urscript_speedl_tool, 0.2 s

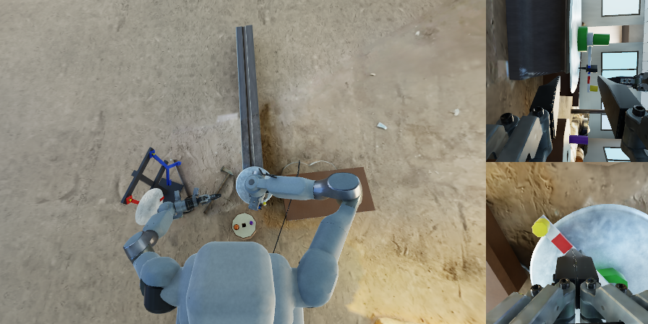R 75 1302 294, 10 99 5, -96 8 25, 0. L -148 1365 322, 95 7 29, 7 -100 0, 33. Camera 1516, -1 93 36, 100 1 0

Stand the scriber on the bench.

speedl(in_tool([-0.119, 0.092, -0.107, -0.02, -0.02, 0.19]), a=5) # right
rq_move(154) # right
speedl(in_tool([0.000, 0.000, 0.000, 0.00, 0.00, 0.00]), a=5) # left
rq_move(170) # left
